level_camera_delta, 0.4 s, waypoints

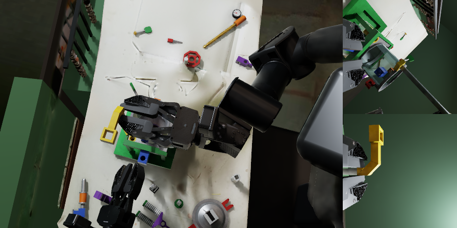R -103 759 238, -96 1 27, 27 1 96, 14. L -104 965 146, 25 17 95, 72 -69 -6, 17. Camera 1105, 0 96 30, 100 0 0

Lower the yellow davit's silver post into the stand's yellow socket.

R500514500500500499486 L500500500500500500501
